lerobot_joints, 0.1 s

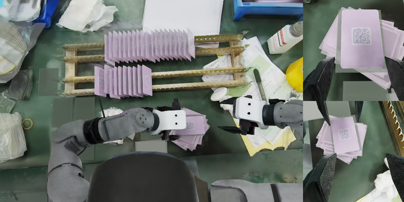R joints -5 -112 42 -11 59 -29 50, 175 -197 107, 13 70 -70, 98 -18 0, 60. L joints -46 26 -56 -30 -32 68 -21, 160 -88 33, -3 -69 -72, -100 2 2, 62. Camera 105 -4 696, 19 -1 -98, -4 -100 0
{"right_j1.pos": -5.1, "right_j2.pos": -112.2, "right_j3.pos": 41.7, "right_j4.pos": -10.6, "right_j5.pos": 59.1, "right_j6.pos": -29.3, "right_j7.pos": 49.9, "right_grip.pos": 73, "left_j1.pos": -46.4, "left_j2.pos": 25.6, "left_j3.pos": -56.0, "left_j4.pos": -30.5, "left_j5.pos": -32.0, "left_j6.pos": 68.1, "left_j7.pos": -20.7, "left_grip.pos": 76}

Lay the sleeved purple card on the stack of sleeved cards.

{"right_j1.pos": -5.1, "right_j2.pos": -112.2, "right_j3.pos": 41.7, "right_j4.pos": -10.6, "right_j5.pos": 59.1, "right_j6.pos": -29.3, "right_j7.pos": 49.9, "right_grip.pos": 74, "left_j1.pos": -45.9, "left_j2.pos": 25.8, "left_j3.pos": -55.3, "left_j4.pos": -31.4, "left_j5.pos": -32.4, "left_j6.pos": 69.0, "left_j7.pos": -20.3, "left_grip.pos": 93}
